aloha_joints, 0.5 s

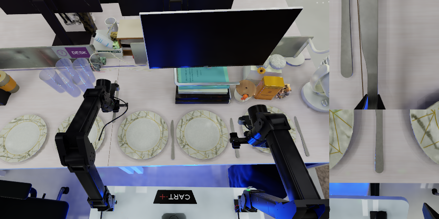R joints 2 79 68 -79 0 0, 221 -297 127, -1 0 -100, 2 -100 0, 86. L joints 0 115 90 -52 0 1, 434 306 55, 24 0 -97, -2 -100 0, 11. Camera 7 11 927, 43 4 -90, 0 -100 -4
[0.002, 2.011, 1.577, -0.900, 0.007, 0.023, 0.12, 0.030, 1.385, 1.193, -1.385, 0.004, 0.008, 0.98]

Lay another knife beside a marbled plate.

[0.020, 1.741, 1.208, -0.790, 0.009, 0.029, 0.00, 0.030, 1.385, 1.193, -1.385, 0.004, 0.008, 1.00]
